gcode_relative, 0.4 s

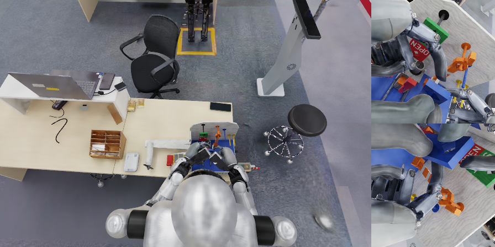R 368 -74 290, 25 76 -60, 96 -14 23, 6, tips 41 135 91, 40 145 114, 15 109 55, -1 115 59, -24 114 57. L 363 -56 321, 13 -90 -42, -98 -6 -16, 23, tips 41 -121 89, 43 -142 127, 17 -105 64, 1 -110 63, -23 -110 63. Camera -19 39 1316, 47 3 -88, 4 -100 -1

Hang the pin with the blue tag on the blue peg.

T1 G91 G1 X0.0 Y0.0 Z0.0 A0.0 B0.0 C0.0 S0.0
T2 G91 G1 X18.0 Y19.0 Z40.1 A5.4 B-3.8 C-5.5 S28.7
